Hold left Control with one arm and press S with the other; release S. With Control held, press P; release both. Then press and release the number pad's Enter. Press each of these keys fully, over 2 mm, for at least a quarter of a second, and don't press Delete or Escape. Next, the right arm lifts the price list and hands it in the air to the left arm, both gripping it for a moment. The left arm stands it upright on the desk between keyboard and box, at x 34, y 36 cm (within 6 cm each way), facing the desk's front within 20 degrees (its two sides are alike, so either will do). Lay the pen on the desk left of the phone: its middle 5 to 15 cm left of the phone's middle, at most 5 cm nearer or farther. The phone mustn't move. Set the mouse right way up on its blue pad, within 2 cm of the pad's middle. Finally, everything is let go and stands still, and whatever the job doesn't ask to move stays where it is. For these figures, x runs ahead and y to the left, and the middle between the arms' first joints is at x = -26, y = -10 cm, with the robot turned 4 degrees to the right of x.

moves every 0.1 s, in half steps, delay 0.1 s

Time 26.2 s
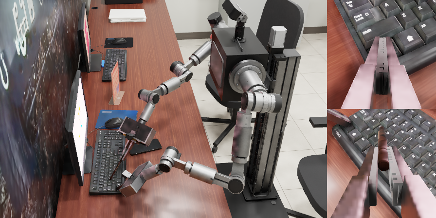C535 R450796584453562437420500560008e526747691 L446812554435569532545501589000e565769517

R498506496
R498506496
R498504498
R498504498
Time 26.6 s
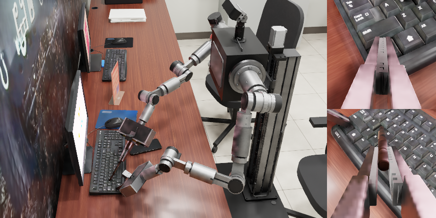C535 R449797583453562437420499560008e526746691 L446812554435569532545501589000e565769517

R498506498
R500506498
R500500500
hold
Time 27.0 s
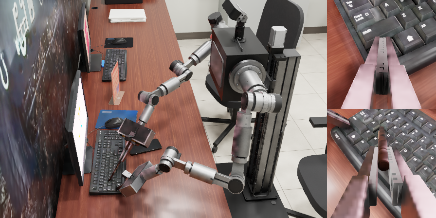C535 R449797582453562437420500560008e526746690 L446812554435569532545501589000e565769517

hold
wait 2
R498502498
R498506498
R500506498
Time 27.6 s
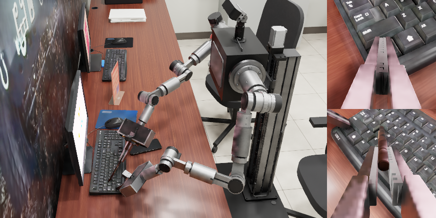C535 R449797582453561437420500560008e526745690 L446812554435569532545501589000e565769517

R500500500
R500500500
hold
R500500500
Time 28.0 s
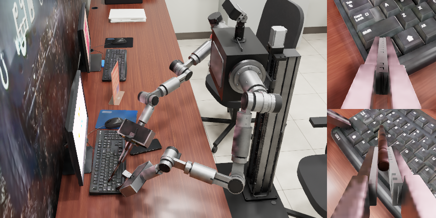C535 R449797582453561437420500560008e526745690 L446812554435569532545501589000e565769517

hold
R502488500
R500476502
R509468524504504498493
R516462545506506494493
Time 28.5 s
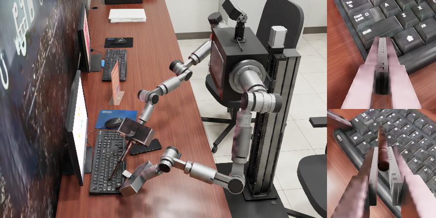C535 R450793584453563438420500561008e526747691 L446812554435569532545501589000e565769517

R518462551508506494493
R518464553508508494493
R511480528504506496493
R502496506
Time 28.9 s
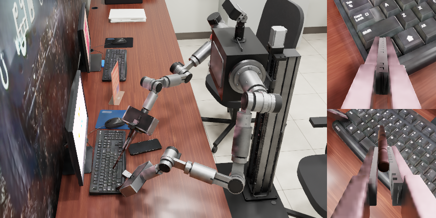C535 R453786593452568444423500564008e526751695 L446812554435569532545501589000e565769517

hold
hold
hold
R476510547502502498493e491516528
R438526644508506494493e479544577
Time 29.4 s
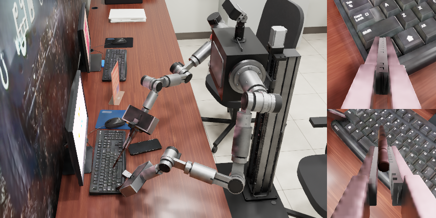C535 R452787597453569445424500565008e525753699 L446812554435569532545501589000e565769517

R438528666508508494493e481546587
R467516587504506496493e490522548
R493506518
hold
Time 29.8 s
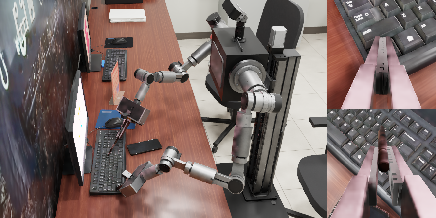C535 R443792619453573450427499568008e523759709 L446812554435569532545501589000e565769517

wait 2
R500500496
R500502494
R500502494
R502502496
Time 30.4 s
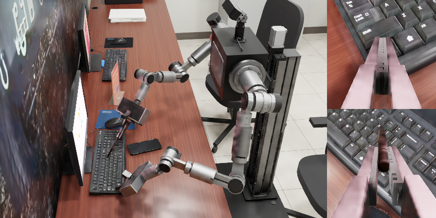C535 R444792618453573450426500568008e523758708 L446812554435569532545501589000e565769517

R500504496
R498504496
R500506498
R500506500
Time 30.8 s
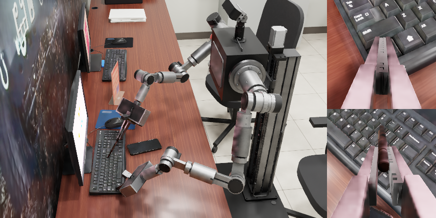C535 R444792617453573449426500568008e523758708 L446812554435569532545501589000e565769517

R498506500
R498506498e510502490
R498506498e510502490
R500504498
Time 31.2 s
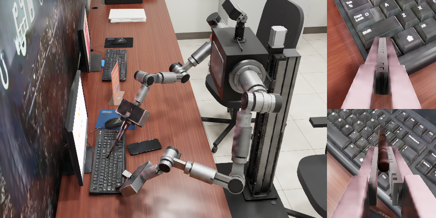C535 R443794617453572449426499568008e524758707 L446812554435569532545501589000e565769517

R500504498
R498506498
R498506498
R500500500
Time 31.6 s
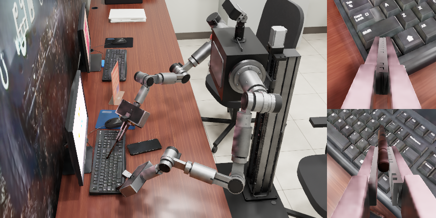C535 R443794616453572449426500568008e524758706 L446812554435569532545501589000e565769517

R500500500
hold
hold
hold
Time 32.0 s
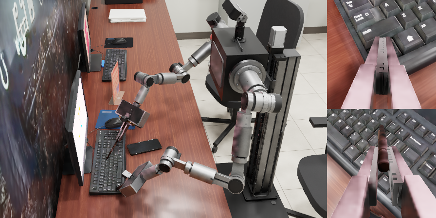C535 R443794616453572449426500568008e524758706 L446812554435569532545501589000e565769517

R500488500
R500476500
R525460523500506500493 L506462512500486494526
R550448548500512500493 L509422524500470488526
R558444554500512502493 L511410526501466486540
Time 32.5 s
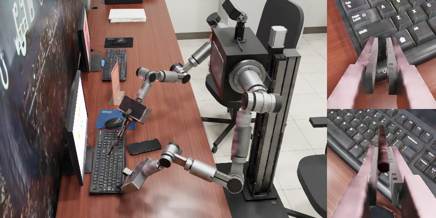C535 R448786621451573452429500571008e526760707 L448805557436572525534498594021e562770521

R556448554500512500493 L511408526500466488532
R533472531500508500493 L503444516500482494519
R508494506 L498486504500498500506
hold
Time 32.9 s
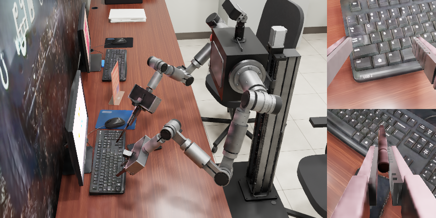C535 R456780628448572455433499575008e530764709 L448792560436575516520496598053e554770529

hold
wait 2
R497508520498504498493e506510512
R493528574498514498493e525534539
R495548634498526500493e551558570
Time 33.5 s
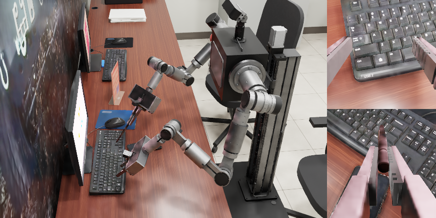C535 R455781632447572455436500577008e532767712 L448792560436575516520497598053e554770529

R508558666500532500493e569564585
R518554659504528500493e569554581
R518534603504518500493e548530554
R510516540502506498493e521512521
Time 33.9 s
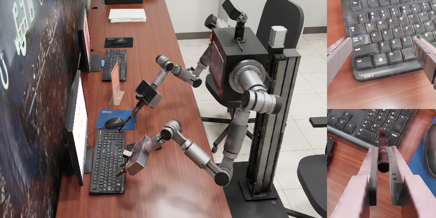C535 R457791663439572468452499588008e543777726 L448792560436575516521497598053e554770528

R502504508
hold
hold
hold
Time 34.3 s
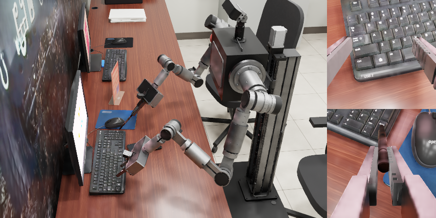C535 R457792666439573469454499589008e545779729 L448792560436575516521497598053e554770528

R500502500
R500506498
R498506498
R498506500
R500506500
R500508500
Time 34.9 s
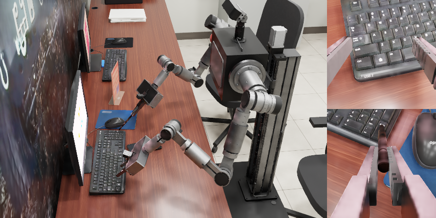C535 R457793666439573469454499589008e546779729 L448792560436575516521497598053e554770528

R498508500
R498506500
R498504498
R498506498
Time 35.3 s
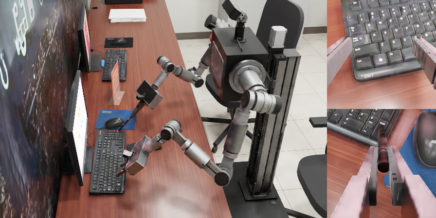C535 R457794666439573469454499589008e546779729 L448792560436575516521497598053e554770528

R498506500
R498506500
R500506500
R500508500
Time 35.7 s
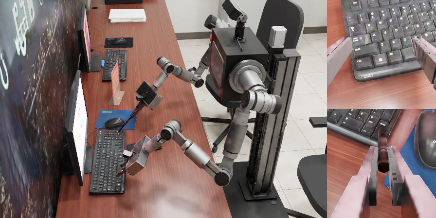C535 R456795665438572469454499589008e546779729 L448792560436575516521497598053e554770528

R498508498
R500500500
R500500500
hold
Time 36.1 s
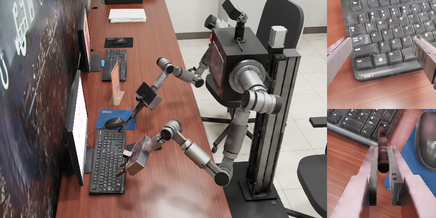C535 R456796665438572469454499589008e546779729 L448792560436575516521497598053e554770528

R500500500
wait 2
R500488500
R500476500
R511464472492492512493
R522454447483484523493
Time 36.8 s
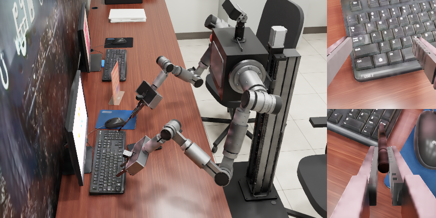C535 R457793664438571467453499588008e546779729 L448792560436575516521497598053e554770528

R528452439481482527493
R528454441481482525493
R526454441481482525493
R528454441481482525493
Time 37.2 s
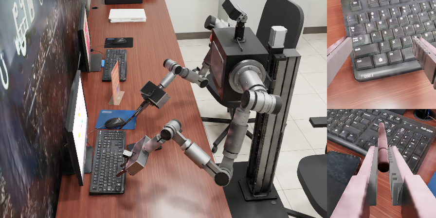C535 R463781649431550448440501580008e554782734 L448792560436575516521497598053e554770528

R517474469489490514493
R502494494
hold
hold
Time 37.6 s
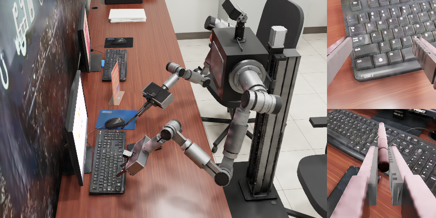C535 R465778645431544442436501577008e557783736 L448792560436575516521497598053e554770528

R498508494500502500493e504500498
R491530480498508500493e508502492
R490554458494510502493e513502486
R498574436494508504493e517502481
R515584419496504508493e515500477
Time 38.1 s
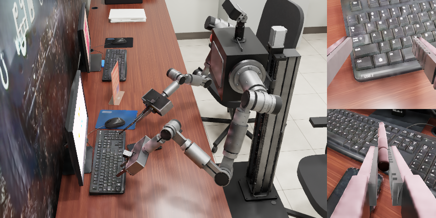C535 R463787639427541445441503580008e559783734 L448792560436575516521497598053e554770528

R540586403496496512493e517500475
R562578396495486514493e517500477
R574568405496480512493e515500481
R571554423498480510493e513500484
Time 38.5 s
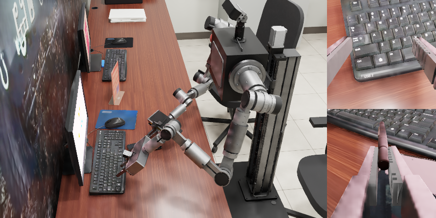C535 R475806616428532438435500576008e562783729 L448792560436575516521497598053e554770528

R550534452500486506493e506500490
R519510481500494504493e502500496
R502500496
hold
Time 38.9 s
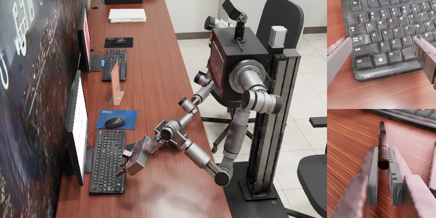C535 R481811610431530434430498572008e564783727 L448792560436575516521497598053e554770528

hold
hold
R500500500500500500514
R500500500500500500513
R500498500498500500508
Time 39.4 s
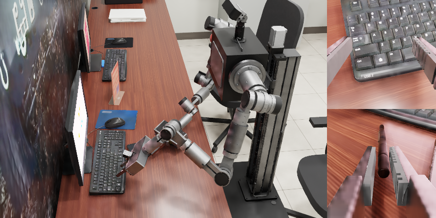C535 R481811610431530434430498572020e564783727 L448792560436575516521497598053e554770528

hold
hold
hold
R500480500
R500460500
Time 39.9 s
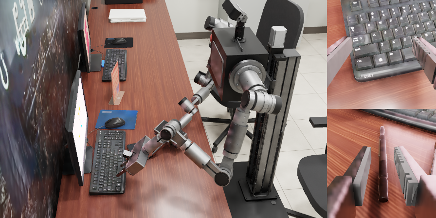C535 R481810610431530434430499572020e564783727 L448792560436575516521497598053e554770528

R489444520500516498534
R478436541500532496534
R478432547498536496540
R480434547498536494540
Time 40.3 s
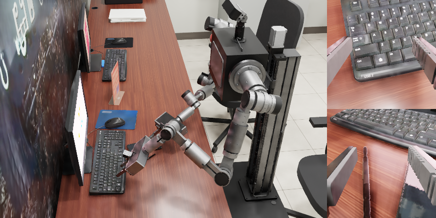C535 R478796617421531448445500583057e570782722 L448792560436575516521497598053e554770528

R489462526500520498532
R500490506500504500519
R500502500500500500506
hold
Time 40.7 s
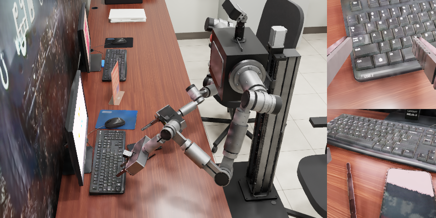C535 R476790620417531455452501588089e575780717 L448792560436575516521497598053e554770528

hold
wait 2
R490504508500504498500e494500498
R459514528504512496500e478498493
R420526559508524494500e458494486
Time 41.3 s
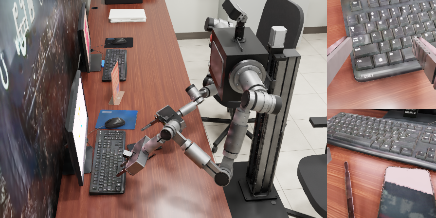C535 R474792622416533457455501589089e573780716 L448792560436575516521497598053e554770528

R389532590510536490500e439490480
R369528617510546488500e423484473
R361514641510556490500e409474471
R368498659508564490500e403464466
